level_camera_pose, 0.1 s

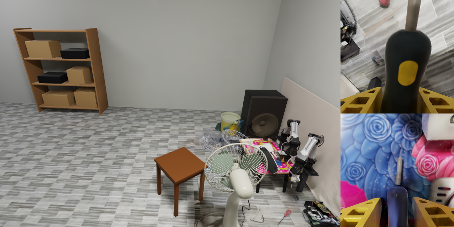R 1158 1319 1651, -36 93 12, -11 -17 98, 30. L 1123 1322 1369, 1 100 5, -85 -2 53, 33. Camera 1640, 0 43 90, 100 0 0
R789830663464593512489483598030 L781831592501600505415498553033

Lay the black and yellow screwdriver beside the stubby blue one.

R790831663465593512489483598030 L781831592501600505415498553000
